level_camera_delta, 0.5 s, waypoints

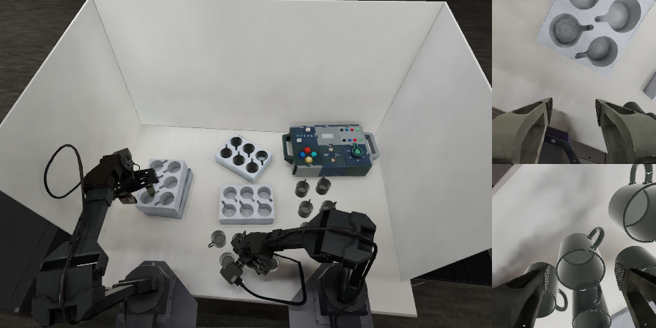R -2 969 211, -2 100 1, -73 -2 69, 68. L -348 787 365, 1 100 1, 92 -1 40, 46. Camera 1030, -2 85 53, 100 2 0

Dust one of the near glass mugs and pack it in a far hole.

R501509500499500500490 L500500500500500500501
